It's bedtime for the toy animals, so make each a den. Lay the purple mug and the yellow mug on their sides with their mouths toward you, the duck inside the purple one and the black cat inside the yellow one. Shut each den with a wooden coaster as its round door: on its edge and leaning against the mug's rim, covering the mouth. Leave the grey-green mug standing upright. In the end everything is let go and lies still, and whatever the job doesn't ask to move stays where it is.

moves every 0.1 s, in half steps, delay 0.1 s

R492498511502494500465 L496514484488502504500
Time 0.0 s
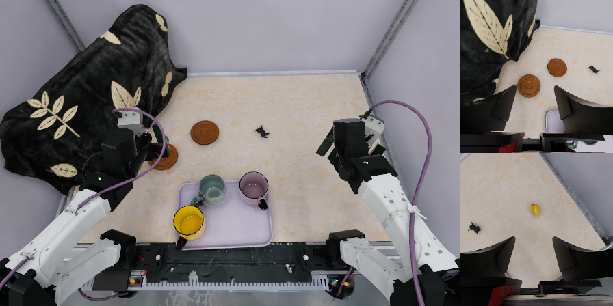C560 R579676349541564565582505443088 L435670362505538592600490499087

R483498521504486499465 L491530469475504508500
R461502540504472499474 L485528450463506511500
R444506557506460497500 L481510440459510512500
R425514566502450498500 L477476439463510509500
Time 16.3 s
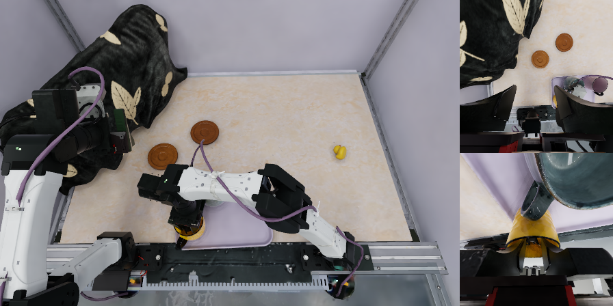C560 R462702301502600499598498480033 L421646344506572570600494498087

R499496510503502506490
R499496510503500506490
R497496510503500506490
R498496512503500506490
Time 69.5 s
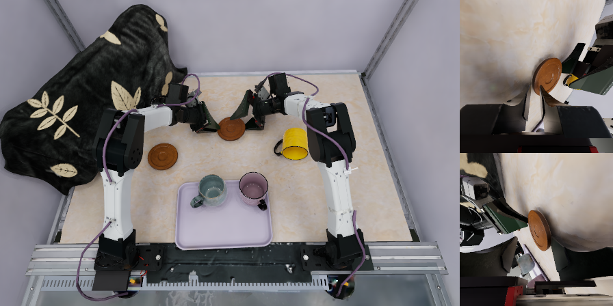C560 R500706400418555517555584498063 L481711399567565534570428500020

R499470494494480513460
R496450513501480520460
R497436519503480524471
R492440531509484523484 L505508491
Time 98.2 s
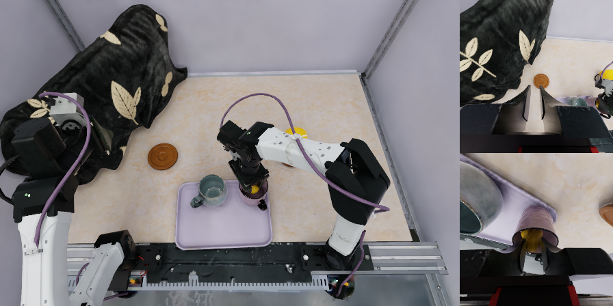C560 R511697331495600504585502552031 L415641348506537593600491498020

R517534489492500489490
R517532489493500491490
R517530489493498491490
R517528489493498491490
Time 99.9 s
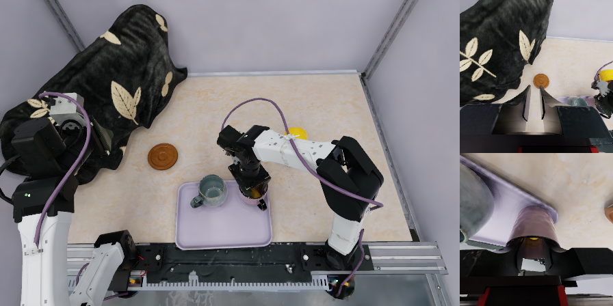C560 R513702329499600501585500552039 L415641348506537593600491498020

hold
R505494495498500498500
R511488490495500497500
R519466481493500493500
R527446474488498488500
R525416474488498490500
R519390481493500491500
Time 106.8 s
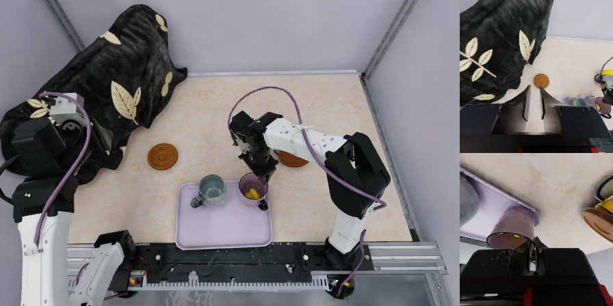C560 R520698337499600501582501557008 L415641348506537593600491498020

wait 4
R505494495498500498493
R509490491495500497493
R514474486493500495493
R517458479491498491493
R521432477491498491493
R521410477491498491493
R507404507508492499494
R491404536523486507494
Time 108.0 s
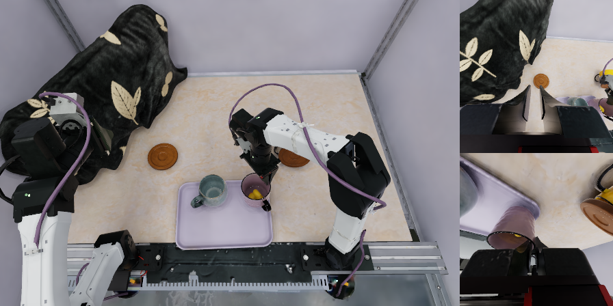C560 R522693335503600497582500558008 L415641348506537593600491498020

R488408554538478513494
R487410561547472515494
R487412565551468515494
R484414571557468514494
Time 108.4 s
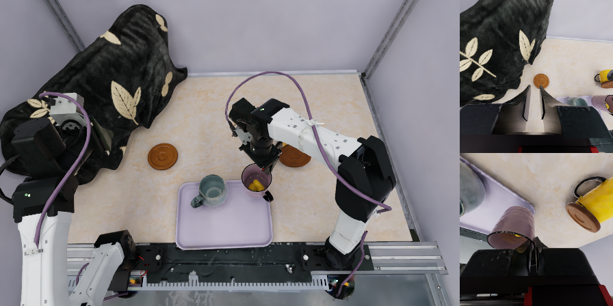C560 R522685341500600508576494564007 L415641348506537593600491498020

R481418580559468514494
R478422586563468513494
R477424590564468511494
R477426594566470509494
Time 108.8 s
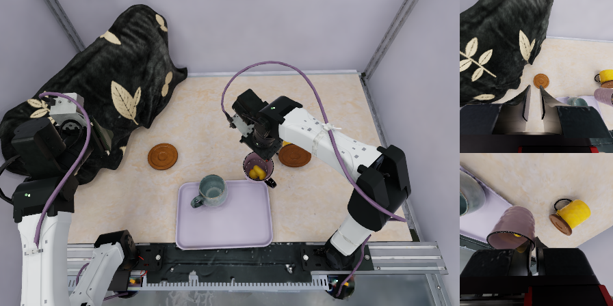C560 R521677349494596529567483572007 L415641348506537593600491498020

R477426602568474506494
R476424611572476506494
R477420619574480505494
R480414624578484507494
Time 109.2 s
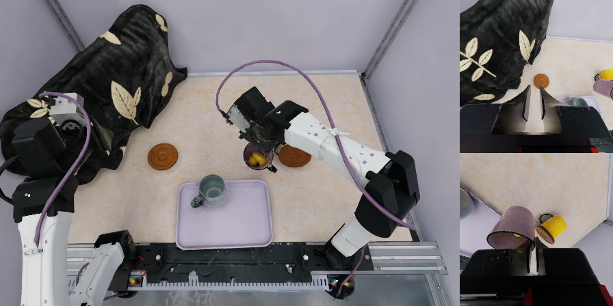C560 R520674359489588547556466576007 L415641348506537593600491498020

R481406630580486507494
R483400634584490506494
R483402608570496508494
R483400608572498508494
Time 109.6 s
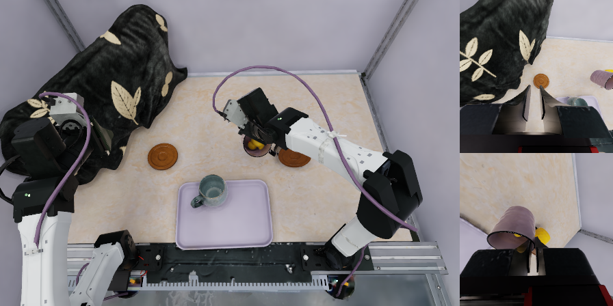C560 R519674371486575564547448571007 L415641348505537593600491498020

R484398611574500507494
R489406621579502505494
R492410626583504502494
R495418630585510502494
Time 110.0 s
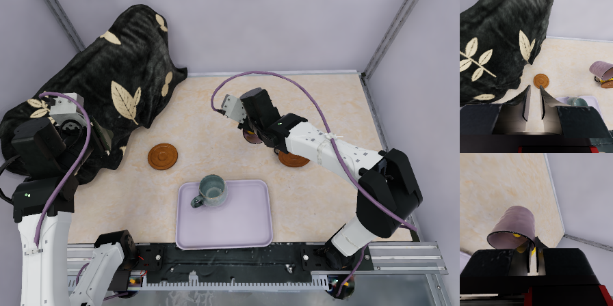C560 R519671382485560578542432560007 L415641348505537593600491498020

R496420626587512499494
R497420618587516499494
R500414611589518501494
R505416600587522501494
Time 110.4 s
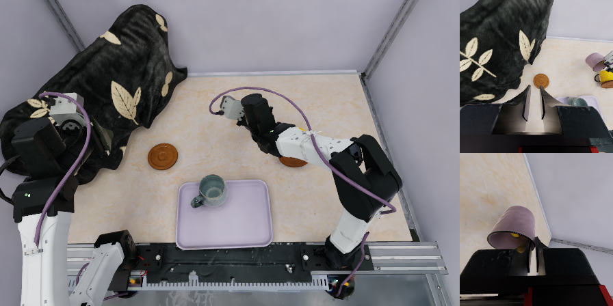C560 R519676396490542590534416543007 L415641348505537593600491498020

R509420592587526501494
R511436575579528503494
R511450563575528503494
R509428547564522511494
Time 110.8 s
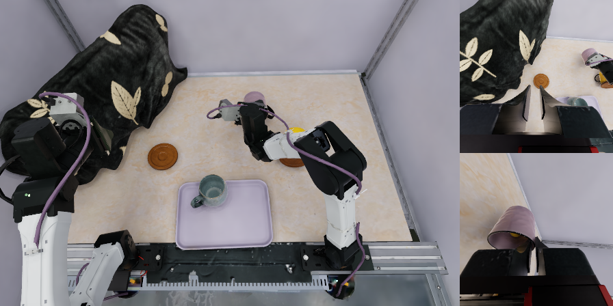C560 R519685407498522597525406522007 L415641348505537593600491498020

R502424540557516518494
R497418535550512523494
R493428533544510526494
R490448530538508523494
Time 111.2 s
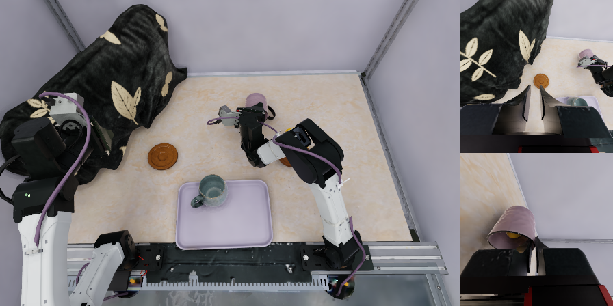C560 R520691411503512599521403512007 L415641348505537593600491498020

R493458523531506520494
R495456521529506518494
R496462517525504517494
R496468515520504515494
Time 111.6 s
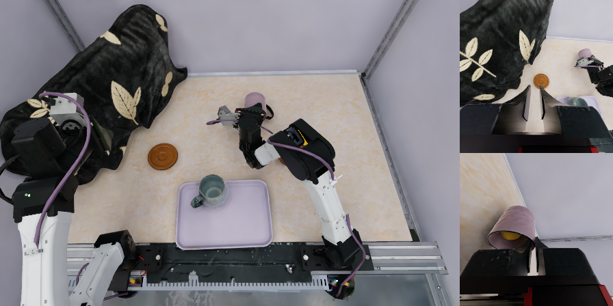C560 R519693412504507600524403506007 L415641348505537593600491498020

R496474513518504514494
R496478513516504512494
R496484513514504510494
R497490510511502508494
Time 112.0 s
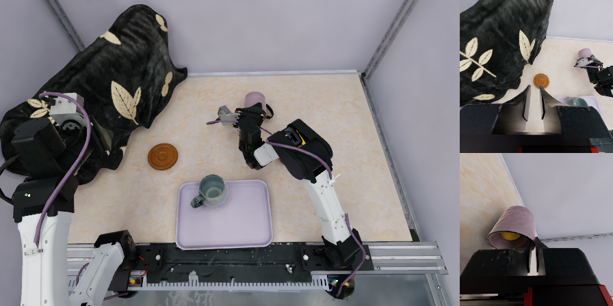C560 R519693413505504600525403503007 L415641348505537593600491498020

R497494510509502509494
R497494508507502507494
R497494508507502507494
R497494508507502507494
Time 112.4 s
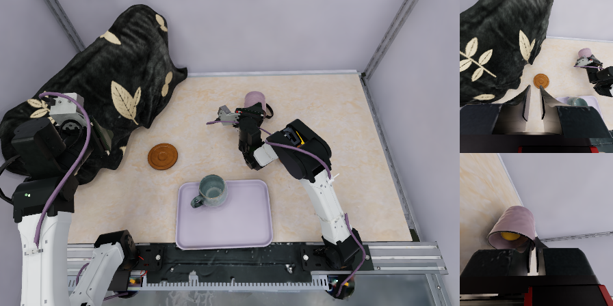C560 R519693413506503600525403502007 L415641348505537593600491498020

R495494509507502507494
R495494509505502507494
R497494508505502507494
R497494507505500505494
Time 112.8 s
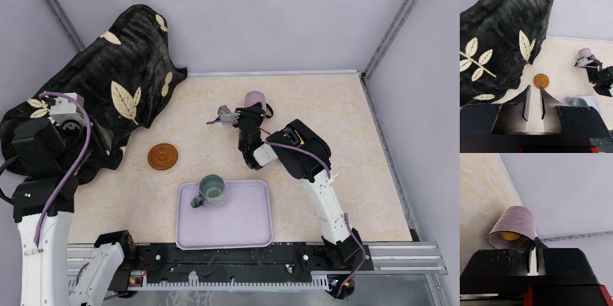C560 R519693413506502600526403501007 L415641348505537593600491498020

R499494504505500505494
R496494503503500506494
R498494502
R498496502
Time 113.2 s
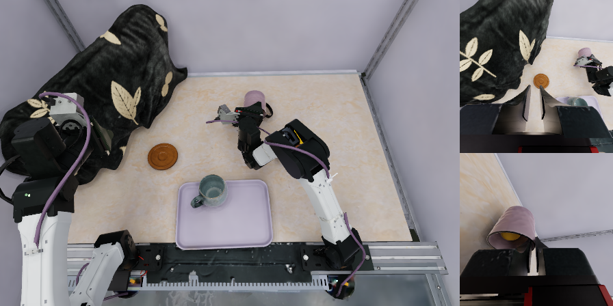C560 R519693414507501600527404500007 L415641348505537593600491498020

R498496502
R498494502
R498496500
R498496500
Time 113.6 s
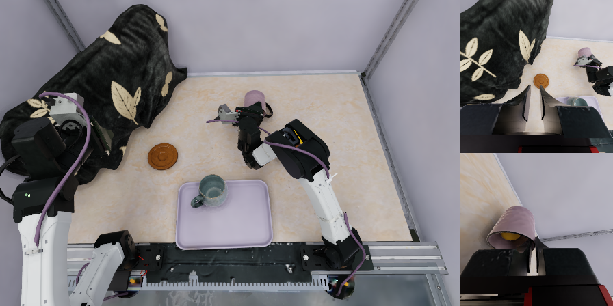C560 R519693414507501600528404499007 L415641348505537593600491498020

R498494500
R500496500
R500496500
R500496500
R500496500502500500528
R500496500502500500528
R500496500502500500525
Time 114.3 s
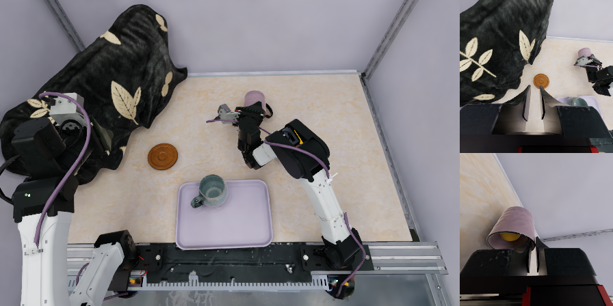C560 R519693414507501600528404499020 L415641348505537593600491498020

R500496500
R500496500
hold
hold
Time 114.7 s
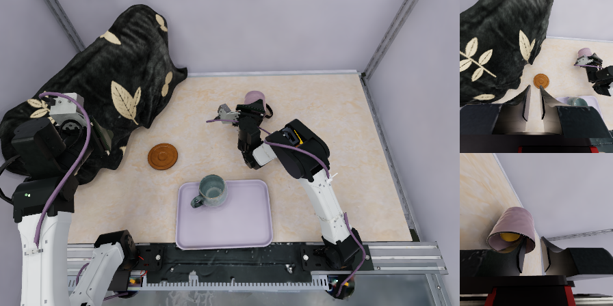C560 R519693414507501600529404499034 L415641348505537593600491498020

hold
hold
R503494492502502500500
R505488481504504501500
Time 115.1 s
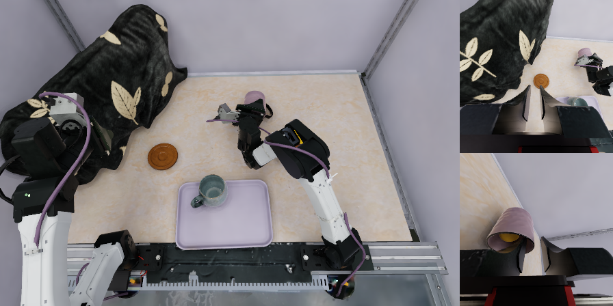C560 R519692414507500600529404498034 L415641348505537593600491498020

R504490459
R507494438
R501498425495502497500
R489484427493498495500
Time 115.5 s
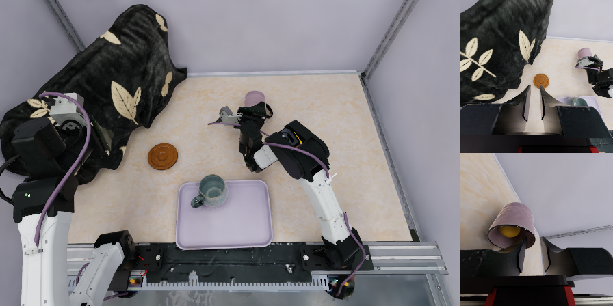C560 R521695410508500600529404498034 L415641348505537593600491498020

R472480444486490502500
R461490457477482509500
R450500461466476517500
R439510458458470520500
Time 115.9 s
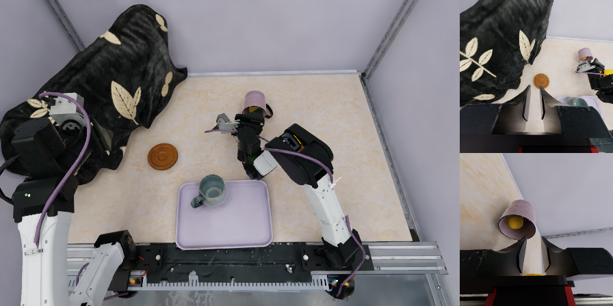C560 R517693403504505600530405504034 L415641348505537593600491498020

R424512452455464523500
R412510448455462523500
R403514445455462523500
R399516444457464522500
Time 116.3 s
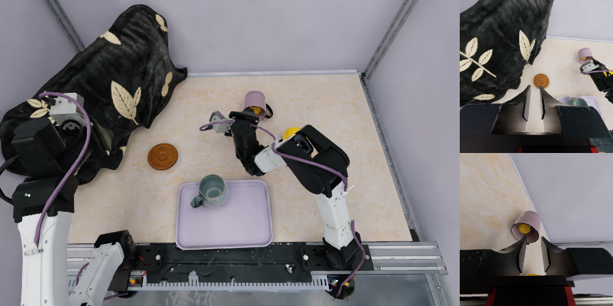C560 R508690400488520597539411523034 L415641348505537593600491498020

R417512456464472519500
R417502456468472519500
R415494456471474520500
R417486460473476520500
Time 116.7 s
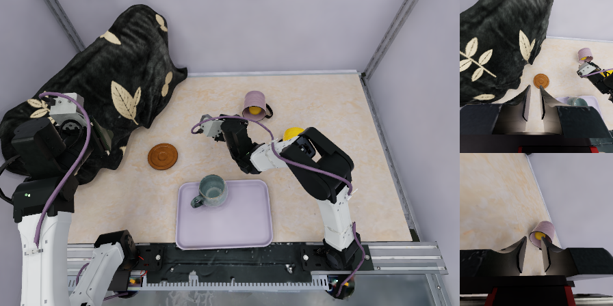C560 R496693395473533591542419542034 L415641348505537593600491498020

R407480457473474522500
R404478453473472522500
R408480453475474522500
R406484451473472522500
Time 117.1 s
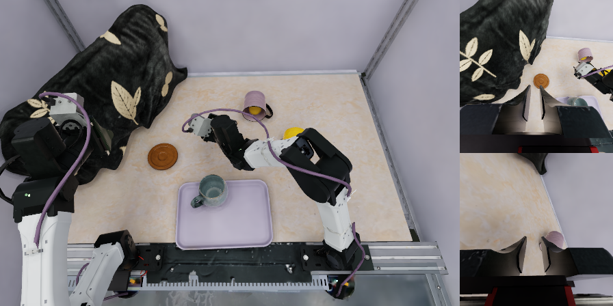C560 R483691392460538583544428554034 L415641348505537593600491498020

R404490449473472520500
R404494449470472518500
R401504448470472518500
R401522444468470515500
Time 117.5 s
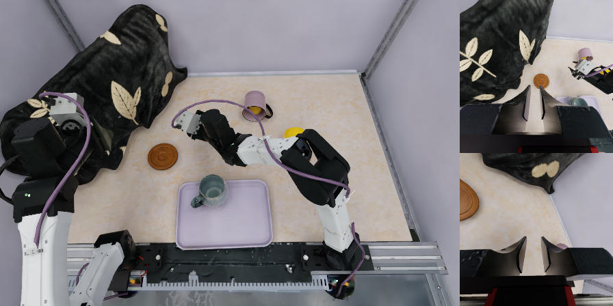C560 R470685388446538575546438564034 L415641348505537593600491498020

R405538443466472513500
R404542441465470511500
R403536441466470513500
R407528443468470513500
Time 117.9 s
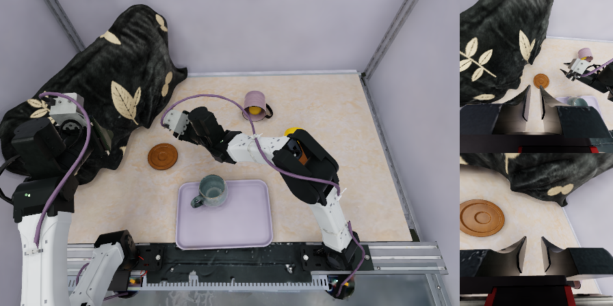C560 R456686384434540563542450576034 L415641348505537593600491498020

R404526441468468515500
R404530439466466515500
R415532442468470513500
R412538438466468515500
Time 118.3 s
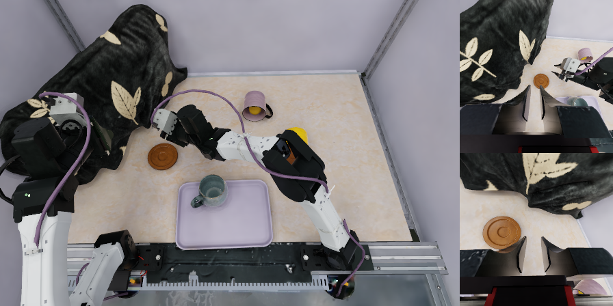C560 R442687381423539550536462585034 L415641348505537593600491498020

R412540436464466515500
R423534441468468513500
R422538439466464515500
R426540436466464515500
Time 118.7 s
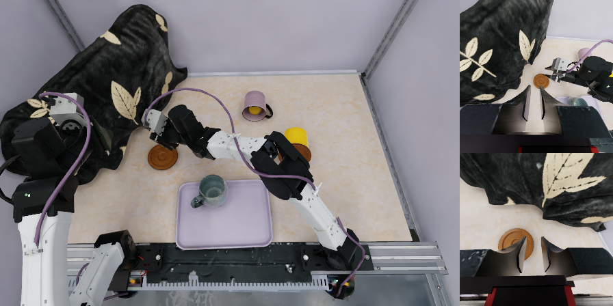C560 R430690377414536536528475593034 L415641348505537593600491498020

R435532443469468513500
R443538444471468510500
R452536446473470510500
R454530448473470510500
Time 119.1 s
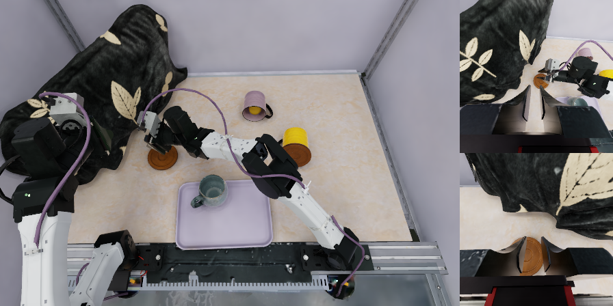C560 R422694374408532521518487598034 L415641348505537593600491498020

R463530453475474508500
R472530464480482505500
R482528474486488502500
R487524482492492501500
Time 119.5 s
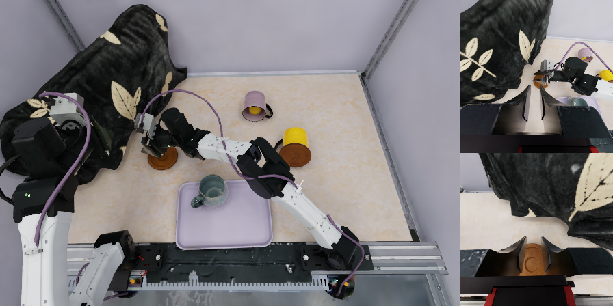C560 R416698371405529510510496599034 L415641348505537593600491498020

R488522488494494501500
R489520492496494501500
R487520494496494501500
R491518493496494501500
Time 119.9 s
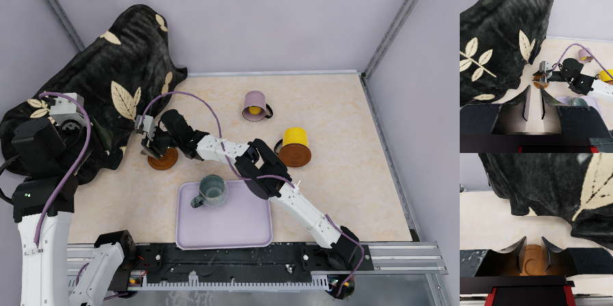C560 R415700371404528509509497600034 L415641348505537593600491498020

R494516489496496499500
R500514488493496497500
R500512488494496499500
R500510488494496499500
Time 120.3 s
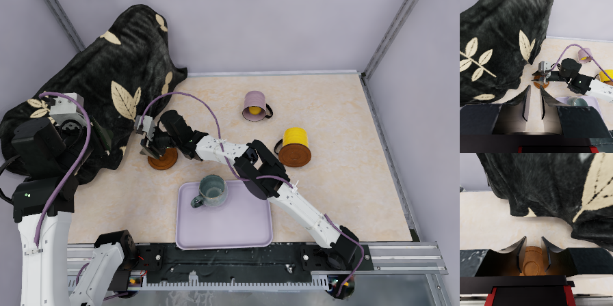C560 R414701372404527509508497600034 L415641348505537593600491498020

R500512488494496499500
R501510490496496499500
R501510492
R501510494
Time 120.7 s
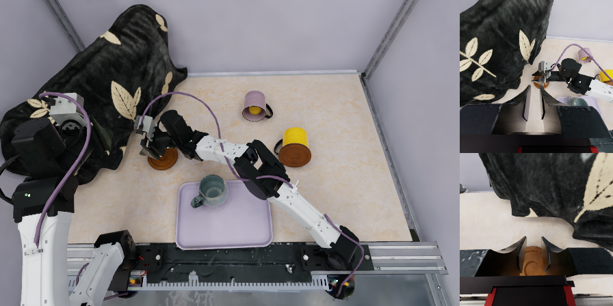C560 R414701371404527507507498600034 L415641348505537593600491498020

R501510496
R502510498
R500508498
R500506498
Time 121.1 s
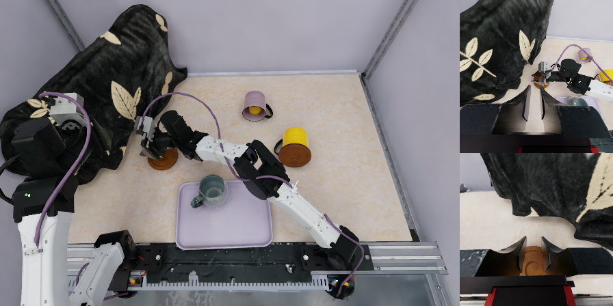C560 R414702370404527506506499600034 L415641348505537593600491498020

hold
hold
hold
hold
R500500500500500498540
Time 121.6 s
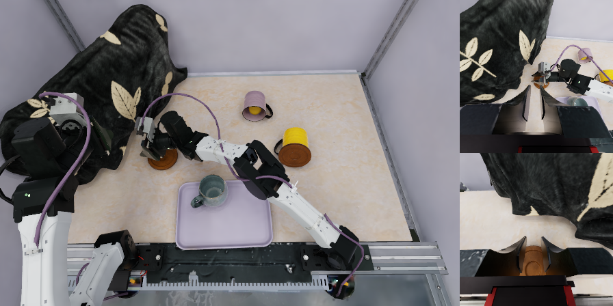C560 R414702370404528506506499600034 L415641348505537593600491498020

R500498500500500498540
R500498500500500498535
R498496500502500500508
R498494500502500502505
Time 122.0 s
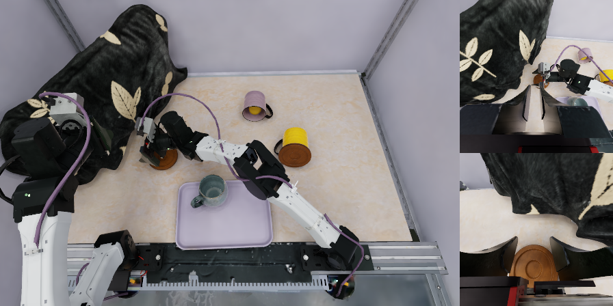C560 R415703370404529506506500600077 L415641348505537593600491498020

R498492502
R498492502
R498492502
R494496503505500503500
R493500505505500507500
R493510505505500505500
R494522503
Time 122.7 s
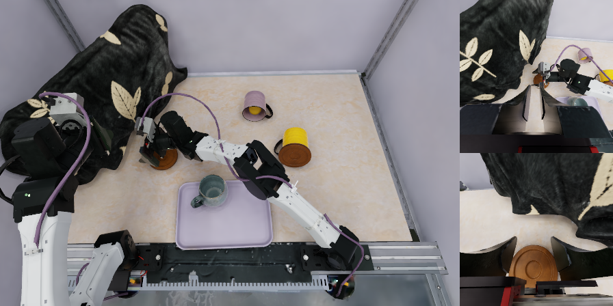C560 R414703370404528506506499600079 L415641348505537593600491498020

R496528501
R498526500
R498520500502500502500
R498512500
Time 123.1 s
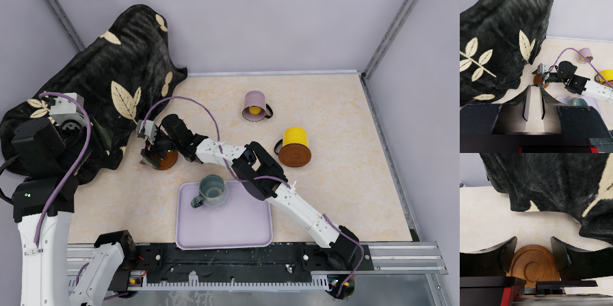C560 R414707370404528506506499600079 L415641348505537593600491498020

R498516500
R500518500500500500500
R500522500
R500516500
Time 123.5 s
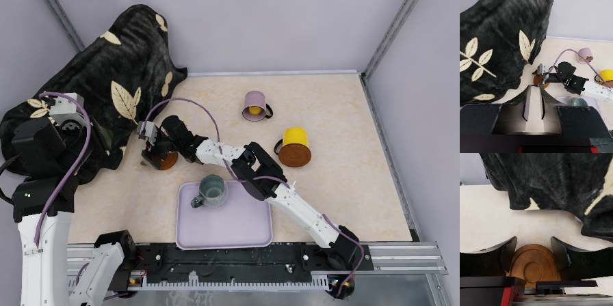C560 R414709370404528506506499600079 L415641348505537593600491498020

R498510500
R498504500
R498504500
R498504500
R498504500
R498504500
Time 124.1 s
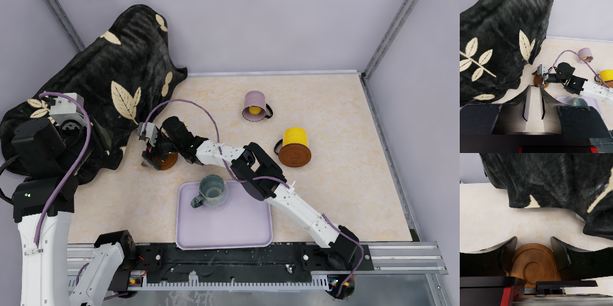C560 R414710370404528506506500600079 L415641348505537593600491498020

R500504500
R500504498
R502506498
R502504498
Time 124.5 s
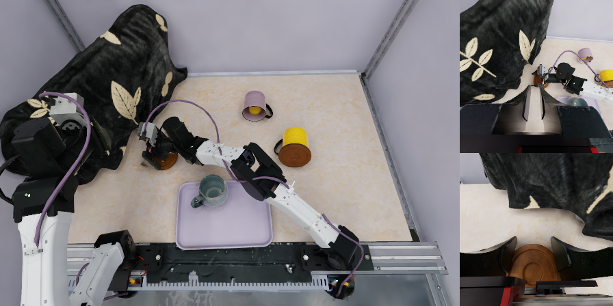C560 R414710370404527506506499600079 L415641348505537593600491498020

R502506498
R502504498
R502504498
R502504498
R502500500
R504494499502500502500
R512490500
R520488499505500503500
R536488499502498502500
R552488498502498500500
R567490502
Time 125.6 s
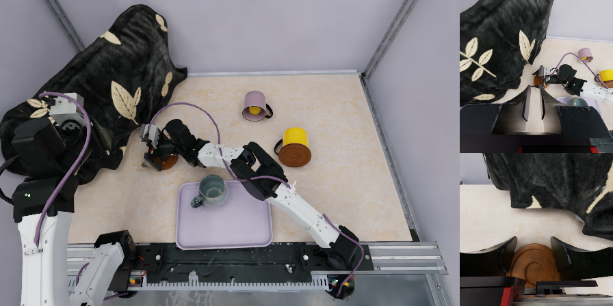C560 R415709369403524506506497600079 L415641348505537593600491498020

R579492503499498496500
R586494508
R591496511497500494500
R590498509497500494500
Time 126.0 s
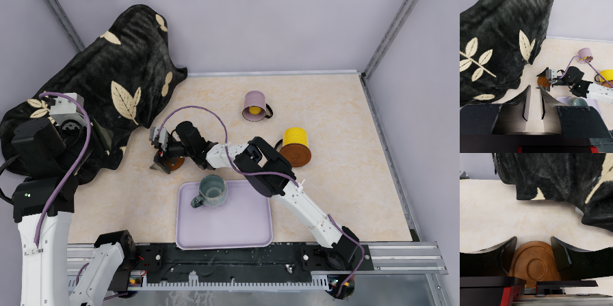C560 R424709367403523505504495600079 L415641348505537593600491498020

R590500505495500493500
R589500503497500492500
R587502501495500493500
R569502502495500493500
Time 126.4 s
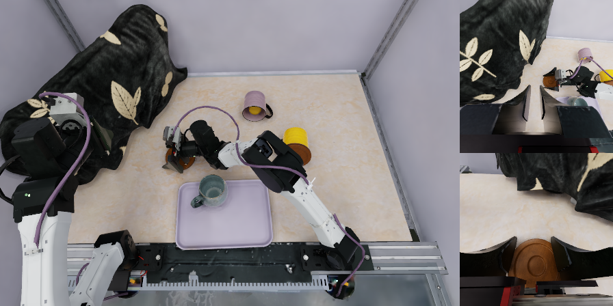C560 R435709367403523505504495600080 L415641348505537593600491498020

R563504503493500493500
R557504502495500493500
R559506500495500493500
R557506500493502493500
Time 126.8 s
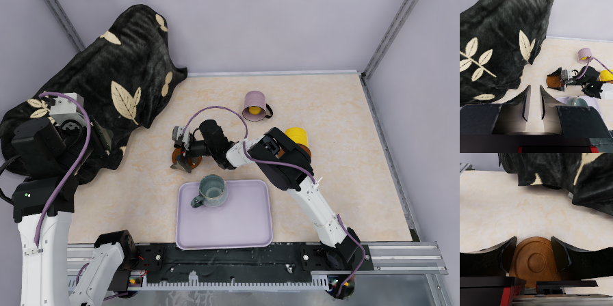C560 R442708367403523505504495600080 L415641348505537593600491498020

R549508501493502493500
R545510502491502491500
R543512502490504489500
R545514502490504489500
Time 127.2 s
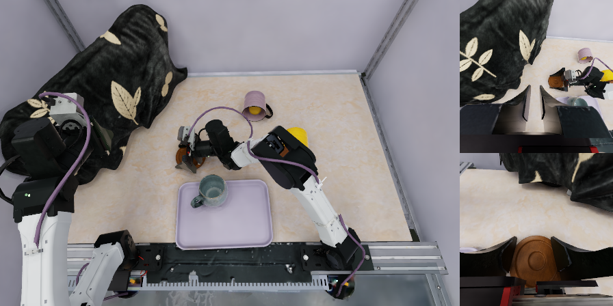C560 R445708367403523505504494600080 L415641348505537593600491498020

R547516501488506488500
R543518502488506488500
R537518503488504488500
R531518502488504490500
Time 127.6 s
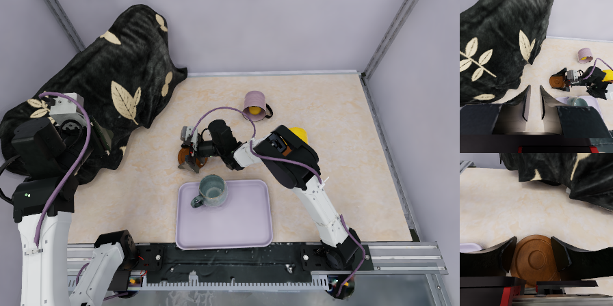C560 R448708367403523505504494600080 L415641348505537593600491498020

R531518502488504490500
R531516502488504490500
R531518502488504490500
R527518502488504490500
R518518501490502489500
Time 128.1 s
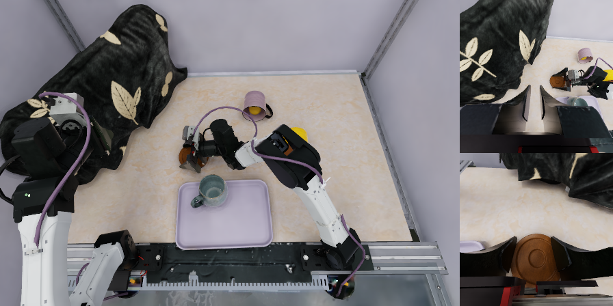C560 R450708367403524506505495600080 L415641348505537593600491498020

R512518496491502491500
R507516495493502493500
R505516495495502495500
R503514495495502495500
